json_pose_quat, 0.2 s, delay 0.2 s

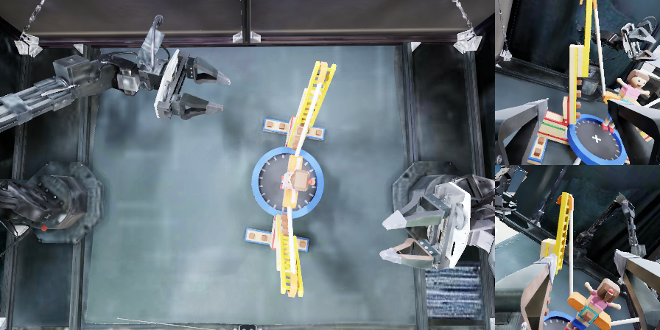R -60 -225 333, -23 96 12, 82 13 56, 56. L 210 50 235, -17 -98 -1, -91 16 39, 61. Camera 0 -7 853, 11 1 -99, 0 -100 -1
{"right": {"position": [-0.060, -0.225, 0.333], "rotation": [0.423, -0.236, -0.619, -0.617], "gripper": 0.056}, "left": {"position": [0.210, 0.050, 0.235], "rotation": [0.618, 0.556, -0.443, 0.335], "gripper": 0.061}}

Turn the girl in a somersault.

{"right": {"position": [-0.042, -0.207, 0.327], "rotation": [0.453, -0.376, -0.600, -0.541], "gripper": 0.057}, "left": {"position": [0.209, 0.050, 0.235]}}
